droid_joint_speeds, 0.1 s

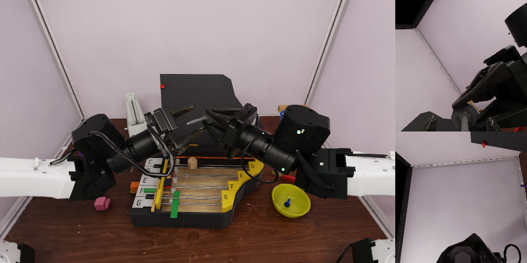R joints 64 71 51 27 12 94, 220 -37 366, 62 78 12, 0 15 -99, 31. L joints -61 82 50 51 9 34, 202 -5 373, 33 -89 32, -69 -45 -57, 49. Camera -163 -8 630, 78 -1 -62, -2 -100 -1

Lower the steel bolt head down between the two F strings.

[0.00, 0.00, 0.00, 0.00, 0.00, 0.00, 1.00, 0.01, 0.01, 0.00, 0.01, 0.01, 0.00, 0.49]
